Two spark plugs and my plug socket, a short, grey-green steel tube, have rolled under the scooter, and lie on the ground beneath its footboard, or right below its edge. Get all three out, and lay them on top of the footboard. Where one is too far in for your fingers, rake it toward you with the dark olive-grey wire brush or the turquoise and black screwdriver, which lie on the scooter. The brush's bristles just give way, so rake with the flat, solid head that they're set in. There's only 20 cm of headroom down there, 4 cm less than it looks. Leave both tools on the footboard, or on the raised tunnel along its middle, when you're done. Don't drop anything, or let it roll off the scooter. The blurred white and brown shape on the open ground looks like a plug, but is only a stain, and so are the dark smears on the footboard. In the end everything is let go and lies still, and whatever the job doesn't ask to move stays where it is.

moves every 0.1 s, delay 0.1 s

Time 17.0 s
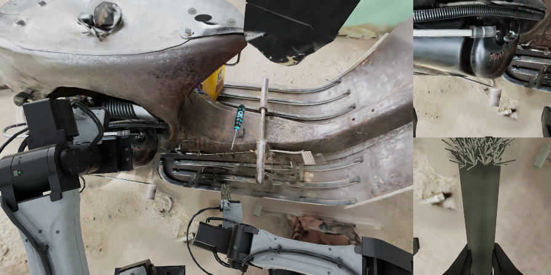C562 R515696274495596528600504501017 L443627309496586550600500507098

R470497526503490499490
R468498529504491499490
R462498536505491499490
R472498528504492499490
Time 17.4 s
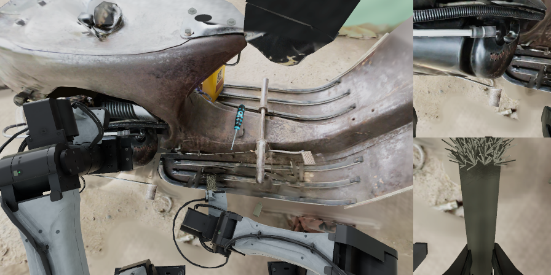C562 R504697283493595529599505510017 L443627309496586550600500507098

R472499529505492498490
R470500532505493498490
R465502538506493498490
R474501532506495498490
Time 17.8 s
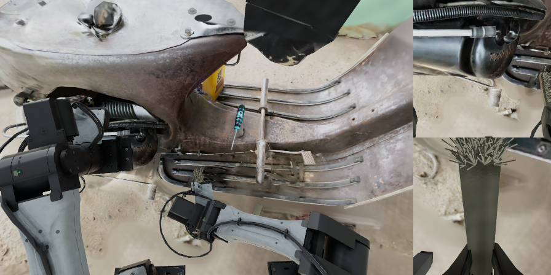C562 R495699290492595531599504516017 L443627309496586550600500507098

R476502532506495497490
R477502532507496497490
R477503534507497497490
R482503531507498497490
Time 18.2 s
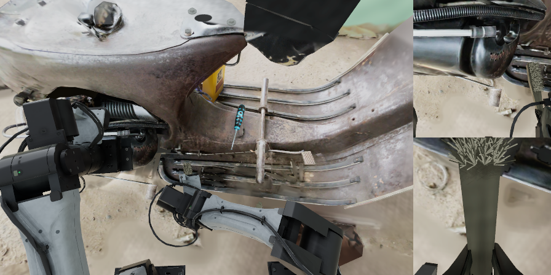C562 R489701296491594532598502520017 L443627309496586550600500507098

R485501528507498497490
R488500525507498497490
R491501522506499498490
R494502521505499498490
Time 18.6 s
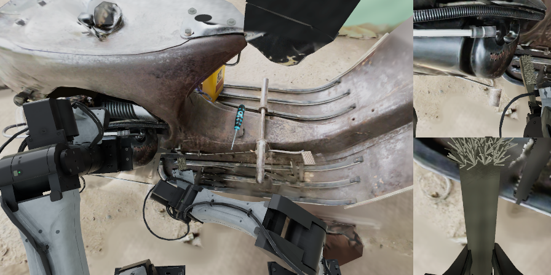C562 R485702301492594534598501522017 L443627309496586550600500507098

R495503520505500498490
R495503519505500499490
R495504516504500499490
R497505514504500498490
